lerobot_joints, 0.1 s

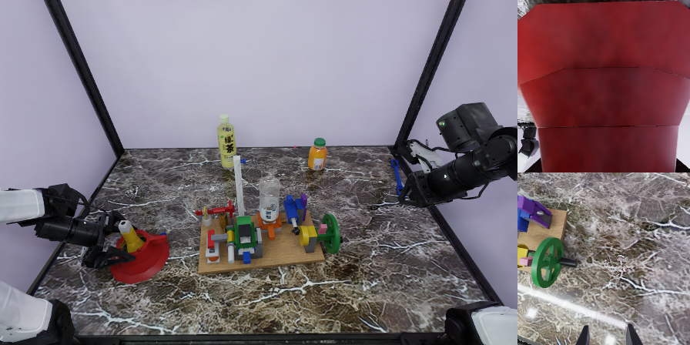R joints 14 62 68 -68 -6 -2, 237 -331 223, 42 21 -88, 27 -96 -10, 26. L joints 15 82 39 -45 46 -92, 237 333 65, 20 -70 -69, 96 28 0, 88. Camera -171 -6 653, 76 1 -65, 0 -100 -1
{"right_j1.pos": 13.7, "right_j2.pos": 62.2, "right_j3.pos": 68.2, "right_j4.pos": -68.5, "right_j5.pos": -6.3, "right_j6.pos": -2.0, "right_grip.pos": 27, "left_j1.pos": 14.5, "left_j2.pos": 82.2, "left_j3.pos": 39.3, "left_j4.pos": -44.6, "left_j5.pos": 46.1, "left_j6.pos": -92.1, "left_grip.pos": 91}

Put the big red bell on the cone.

{"right_j1.pos": 13.7, "right_j2.pos": 62.2, "right_j3.pos": 68.2, "right_j4.pos": -68.5, "right_j5.pos": -6.3, "right_j6.pos": -2.0, "right_grip.pos": 28, "left_j1.pos": 14.6, "left_j2.pos": 82.3, "left_j3.pos": 39.5, "left_j4.pos": -44.7, "left_j5.pos": 46.1, "left_j6.pos": -92.0, "left_grip.pos": 100}
